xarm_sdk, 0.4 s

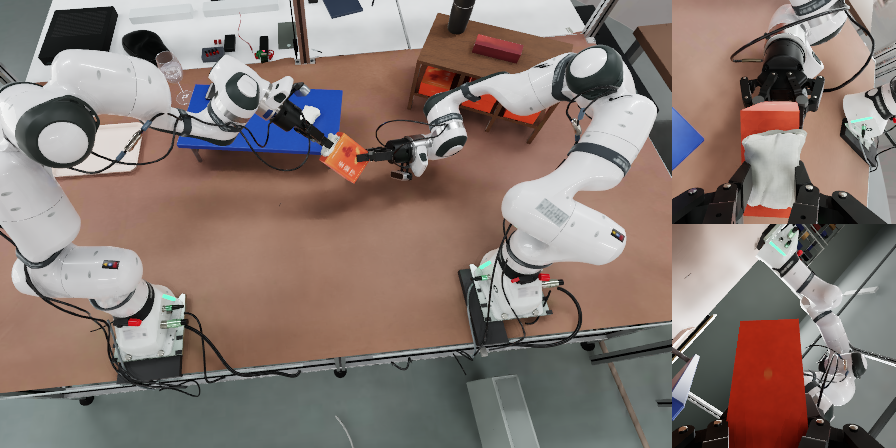R 356 -121 178, -20 95 22, -66 -30 69, 50. L 373 -33 237, -28 -73 -63, -68 -31 66, 37. Camera -320 -10 1136, 43 -3 -90, -10 -99 -2
right.set_servo_cartesian([356.3, -120.5, 178.4, 72.2, 43.6, 179.6])
right.set_gripper_position(474)
left.set_servo_cartesian([372.6, -33.4, 237.1, 133.6, -24.0, -42.1])
left.set_gripper_position(351)

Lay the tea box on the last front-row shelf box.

right.set_servo_cartesian([343.1, -114.4, 173.6, 72.8, 43.1, 181.9])
right.set_gripper_position(97)
left.set_servo_cartesian([403.3, -70.9, 251.1, 132.2, -22.9, -41.7])
left.set_gripper_position(0)
